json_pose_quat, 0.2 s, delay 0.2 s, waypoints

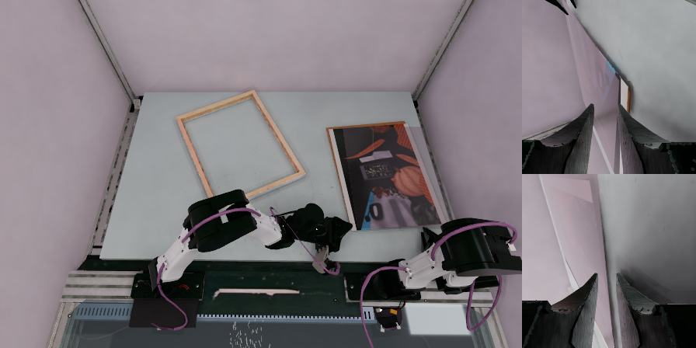R 161 -478 17, 86 -26 -44, -44 7 -90, 16. L 165 -223 45, -5 -91 -40, 2 40 -92, 22. Camera -167 14 959, 50 3 -87, 1 -100 -2
{"right": {"position": [0.161, -0.478, 0.017], "rotation": [0.302, -0.526, 0.665, -0.436], "gripper": 0.016}, "left": {"position": [0.165, -0.223, 0.045], "rotation": [0.017, -0.024, -0.837, 0.547], "gripper": 0.022}}

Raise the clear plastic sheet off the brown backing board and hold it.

{"right": {"position": [0.169, -0.477, 0.007], "rotation": [0.284, -0.525, 0.682, -0.423], "gripper": 0.000}, "left": {"rotation": [0.014, -0.023, -0.836, 0.548], "gripper": 0.021}}
